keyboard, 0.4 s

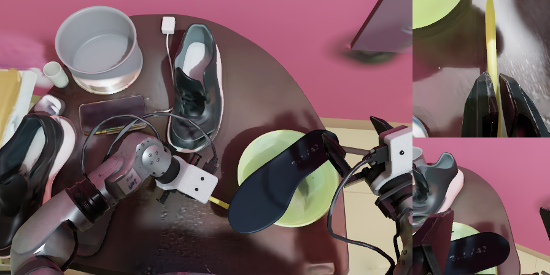R 229 517 206, -34 31 89, 94 1 35, 79. L -11 681 141, 53 82 -21, -47 7 -88, 9. Camera 729, 0 94 35, 100 0 0

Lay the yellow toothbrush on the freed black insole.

L> x9
